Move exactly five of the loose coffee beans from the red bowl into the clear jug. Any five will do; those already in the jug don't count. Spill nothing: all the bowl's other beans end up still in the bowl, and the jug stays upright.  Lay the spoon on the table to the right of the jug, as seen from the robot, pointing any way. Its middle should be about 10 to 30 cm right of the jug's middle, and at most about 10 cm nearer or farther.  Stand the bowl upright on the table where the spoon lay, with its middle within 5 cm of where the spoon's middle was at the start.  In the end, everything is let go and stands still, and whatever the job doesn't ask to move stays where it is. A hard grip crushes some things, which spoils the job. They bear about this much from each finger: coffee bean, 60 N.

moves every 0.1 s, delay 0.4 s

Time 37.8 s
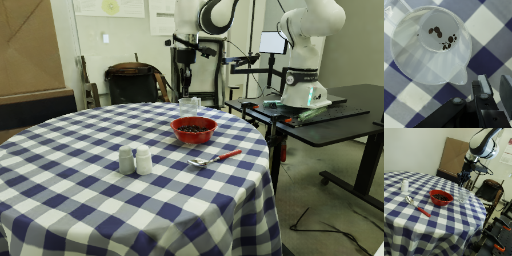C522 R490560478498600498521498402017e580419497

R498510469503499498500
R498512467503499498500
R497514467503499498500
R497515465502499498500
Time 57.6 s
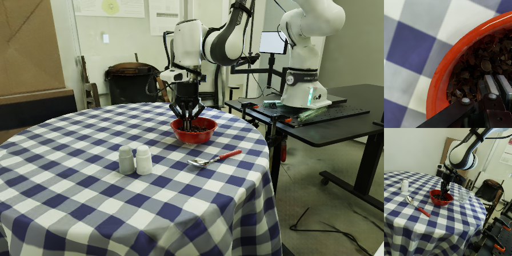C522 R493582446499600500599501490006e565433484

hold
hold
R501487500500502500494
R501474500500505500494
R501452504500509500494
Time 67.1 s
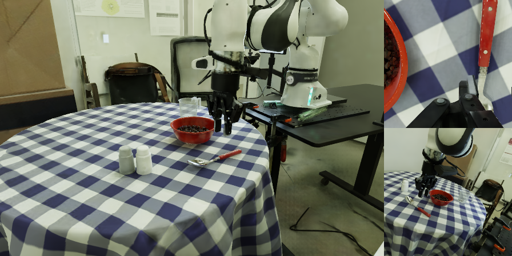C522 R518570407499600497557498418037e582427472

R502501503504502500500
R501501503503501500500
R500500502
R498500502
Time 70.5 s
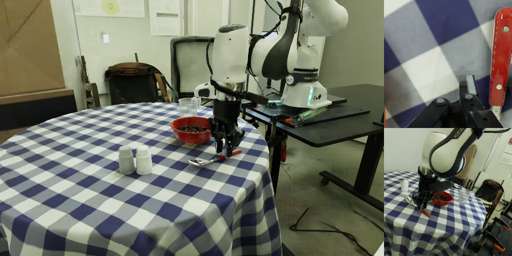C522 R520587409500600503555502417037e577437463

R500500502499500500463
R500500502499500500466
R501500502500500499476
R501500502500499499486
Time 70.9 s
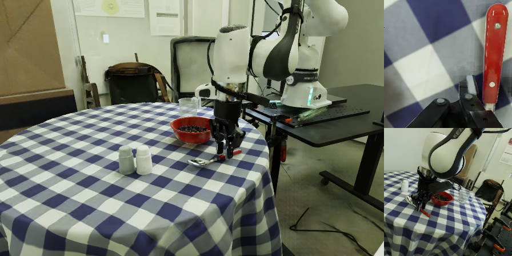C522 R520588407499600501554501416036e577437463

R501500502500499500486
R501500502500499500486
R501500502
R501500502
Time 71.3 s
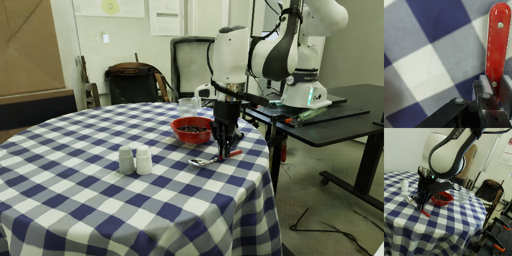C522 R520588407499600500554500416014e576437463

R501500502
R501500502
R502500502
R501500502
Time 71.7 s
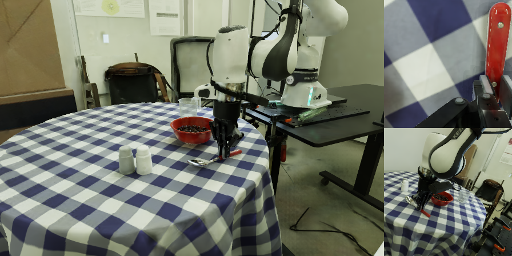C522 R520588407499600500554500416014e576437463

R501500502
hold
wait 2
R500488500
R500475501
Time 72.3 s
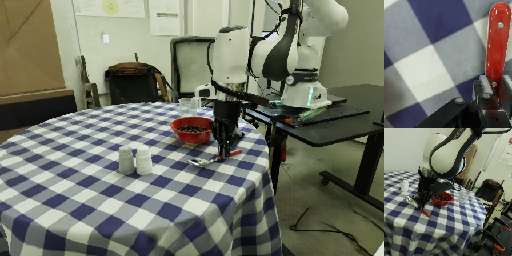C522 R520588408499600499555500416014e576437463

R498454505501501500490
R496434510501502500490
R491436522
R488445534501502500490
R487459543501502500490
R486472548
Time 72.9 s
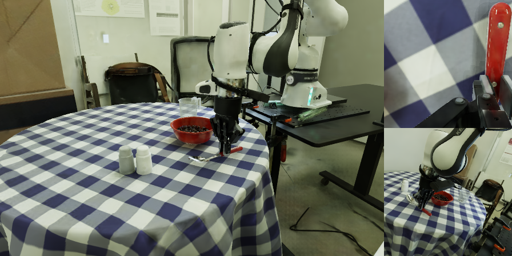C522 R520581408500600499554500416014e578433467

R485480548
R485483547501501500490
R488486533
R488485532
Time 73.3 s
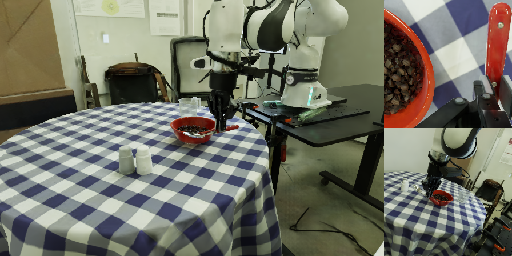C522 R517569417500600499552499415014e582425475

R486485534500501501490
R484484539
R485485531
R484484532
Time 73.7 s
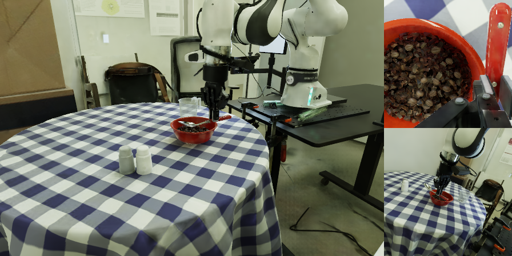C522 R513567431501600500551500414014e583422482

R484484533500501502490
R482483538
R484485530
R483485532500501501490
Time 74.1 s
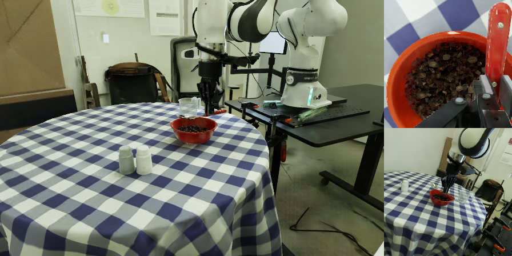C522 R511565442501600500550500413014e584420486

R482486535
R480486540
R484487532
R484488533500501501490
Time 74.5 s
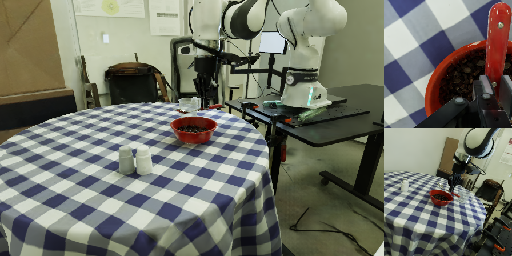C522 R507564453501600500549500413014e585418491

R484488534
R481489539
R483489531
R482490533500501501490
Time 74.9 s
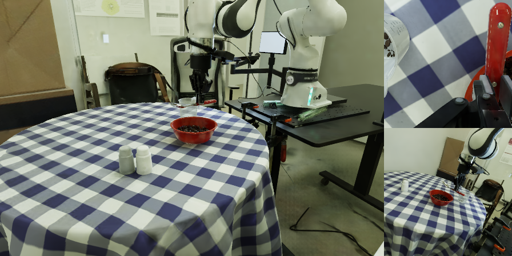C522 R504563464500600500548500412014e585418494

R482490534
R480490539499502501490
R483490531
R482491532
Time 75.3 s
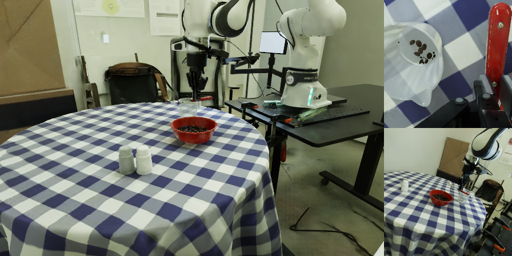C522 R500562475500600500547500412014e584417497

R480491533
R477491538
R479491530500501501490
R477491532
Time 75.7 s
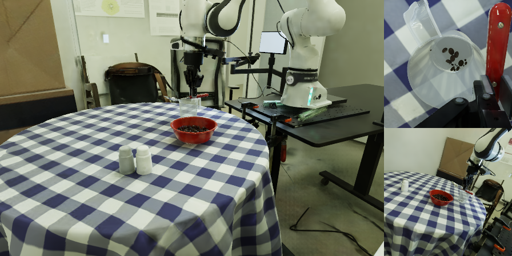C522 R498562487500600500546500411014e583417500

R475491534
R472492540500501500490
R475493532
R473495535501502500490
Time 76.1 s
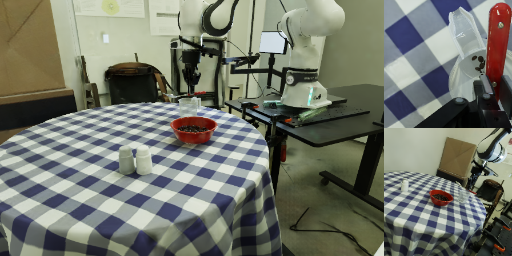C522 R495562498500600500545500411014e583417503

R472496536
R471497541
R474497533
R474506532501501499490
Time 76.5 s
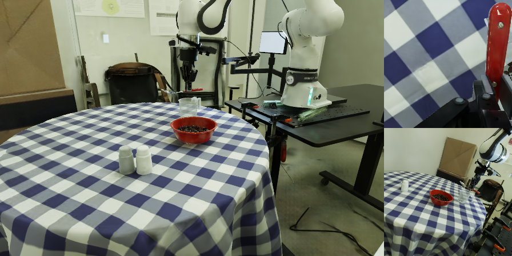C522 R492561508499600499544499410014e581417505

R474515531
R473522532501502499490
R475533526
R477539517
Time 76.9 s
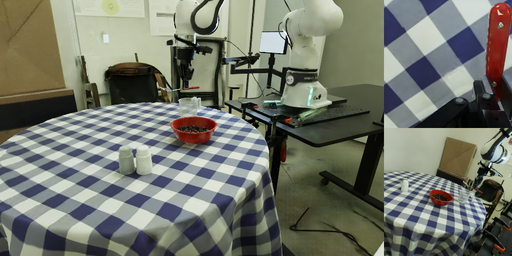C522 R489561519499600499543500410014e578419507

R478540508
R478537503
R478531501
R478524501
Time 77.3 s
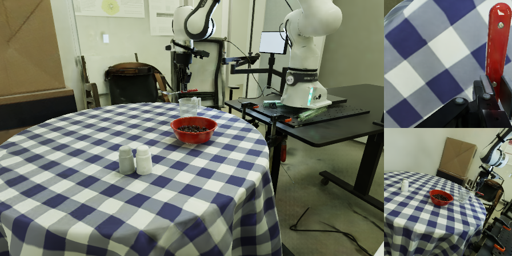C522 R488567528501600499541498409014e572423507

R479519501
R480515501
R480511501
R480508501
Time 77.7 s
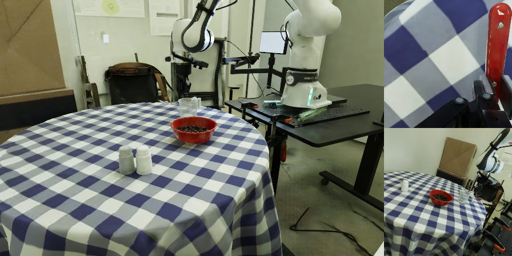C522 R487579529502600499541499409014e563429506

R481507501
R481507500
R482506500
R482506500
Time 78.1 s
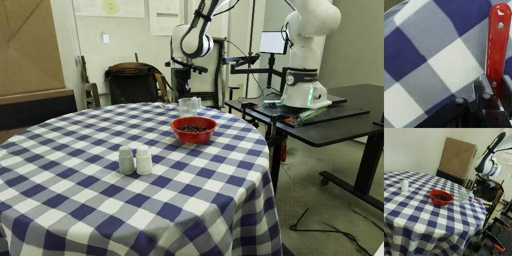C522 R487584529502600500541499409014e560432506

R482506500
R481504500
R481502500
R482501500
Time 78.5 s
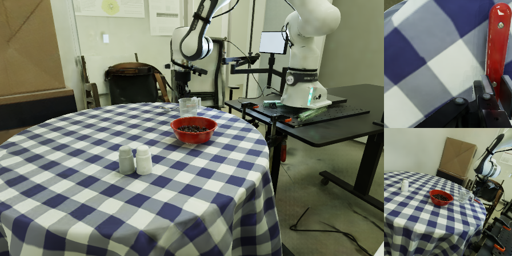C522 R487586529502600500541499409014e558433506

R482500500
R482500500
R485500500
R490501500
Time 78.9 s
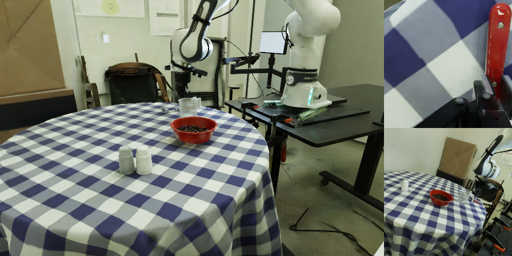C522 R487587529502600500541499409014e557434506

R495501500
hold
hold
hold
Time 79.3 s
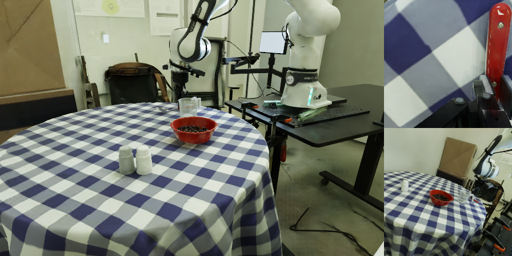C522 R483587529500600500541500409014e557435506

R501498500
R501498500
R501498500
R501498500
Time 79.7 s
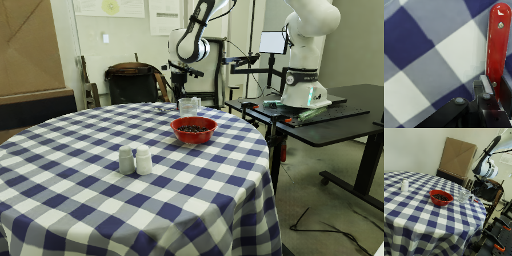C522 R482588529500600500541500409014e556436506

R501498500
R501498500
R501498500
R501498500500501500518
R501498500500501500518
R501498500500501500518
R502498500500501500509
R502487500501500501500
R502476500502500501500
R504457496504499502500
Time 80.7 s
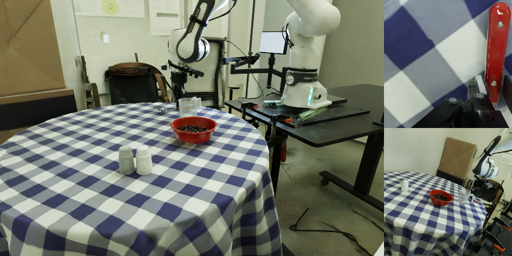C522 R482587529500600500541500409027e556436506

R508441491507498503500
R515433478508498503500
R521430466508498502500
R526446457506499502500
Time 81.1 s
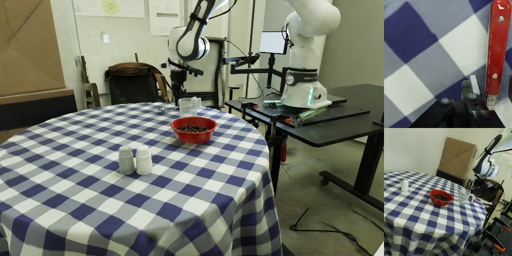C522 R480584530498600501541501409032e558434506

R528462454506499502500
R528476456505500501500
R526488458506500501500
R524494458506500501500
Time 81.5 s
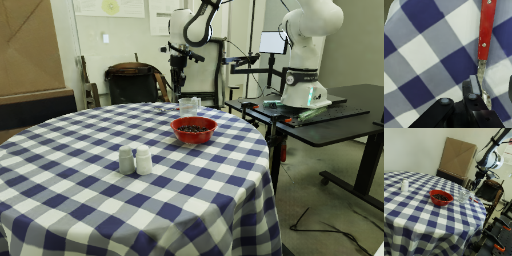C522 R480566525493599509544511411032e570424502

R522497458506500502500
R516499472505500501500
R514498472505500502500
R513498471505500502500
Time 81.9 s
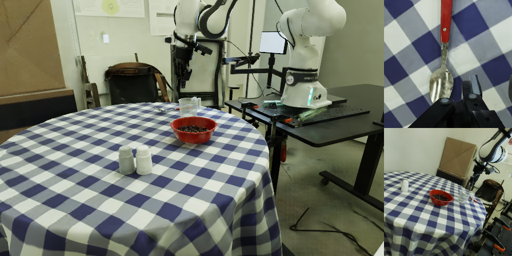C522 R485558510490599513546516413032e581418500

R514497464506500503500
R512497473505500502500
R512497471505501502500
R513497471506501502500
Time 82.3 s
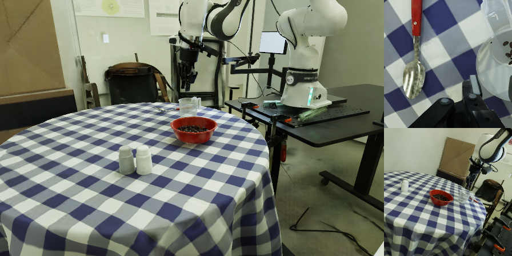C522 R490558497488598518547521414032e584417498

R514497465507500502500
R511497474506500502500
R510497472506500502500
R509497470507501503500
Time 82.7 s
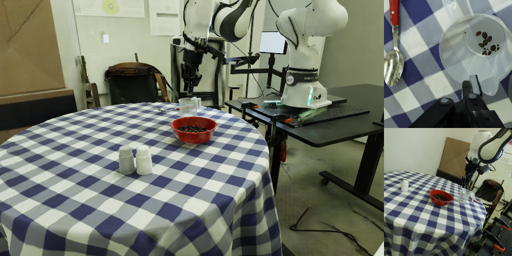C522 R492558487486597520548524416032e586417495

R510497464508500503500
R506497472507501503500
R505499470507500503500
R504502469508500504500
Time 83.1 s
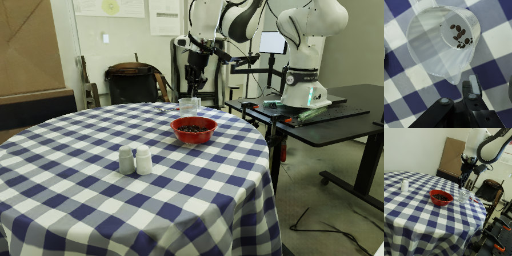C522 R496558477484596523549528417032e588417493

R505504463509500504500
R502505472509500504500
R502506470509500504500
R501507468509500505500
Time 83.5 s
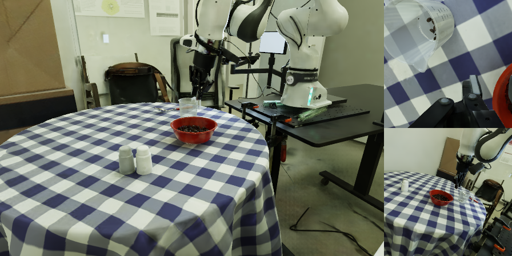C522 R500558466482595525549531419032e589417490

R503508462509500505500
R500506471508500505500
R500507469509500505500
R500507468509500505500
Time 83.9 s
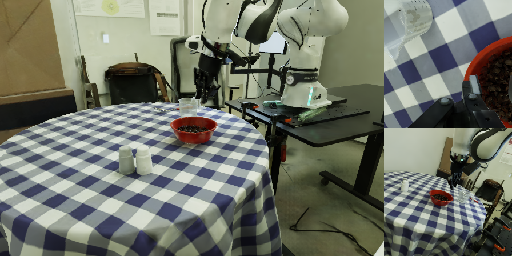C522 R504559455480594529550535421032e590418485

R501507466509500505500
R501506469508501505500
R500507473507501504500
R499506478507501504500
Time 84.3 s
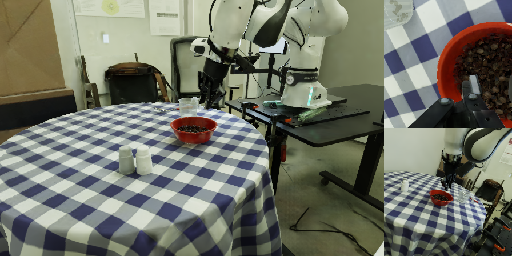C522 R507560445478592532550539423032e591420478

R499506481506502504500
R499505483506502503500
R499505485505502503500
R499504488505502503500
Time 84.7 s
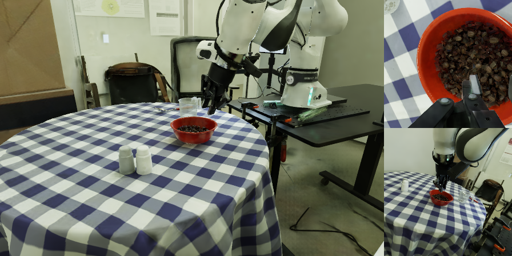C522 R509561436475590535551543426032e591423472

R499504489504502503500
R500504490504502503500
R500504489504502503500
R500503491504502502500
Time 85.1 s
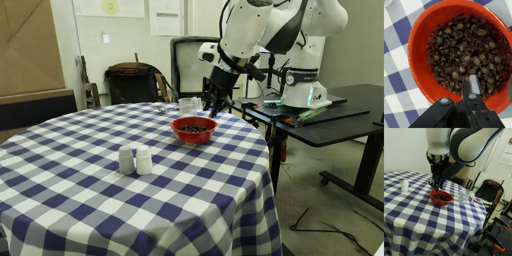C522 R509562431474589537551546427032e591425469

R499503493504502502500
R498503496504502502500
R498503498504502502500
R498503498504502502500
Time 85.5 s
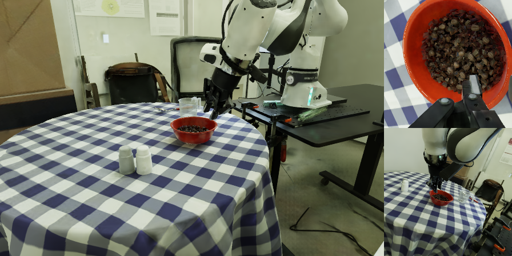C522 R510562428473588538551547428032e591426467

R498502498503502502500
R499502498503502502500
R499502498
hold
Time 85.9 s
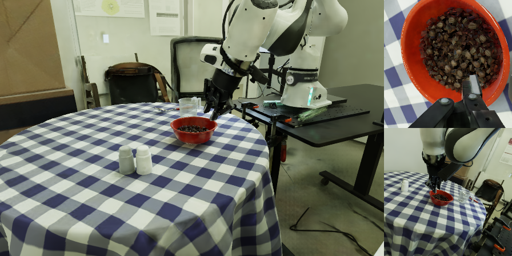C522 R510563428473588539551547428032e591427466

hold
R498499502
R499498502
R499498502
